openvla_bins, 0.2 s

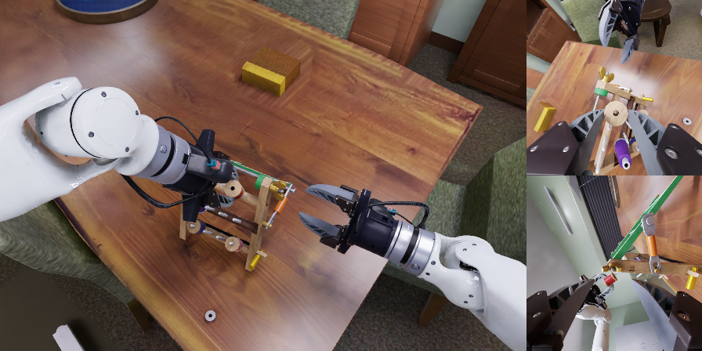R 83 53 678, -89 -38 26, -14 76 63, 57. L -55 24 652, 51 29 81, -17 96 -23, 28. Camera 804, 0 -59 -81

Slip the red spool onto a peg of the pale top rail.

128 128 128 128 128 128 178 128 128 130 128 128 128 0
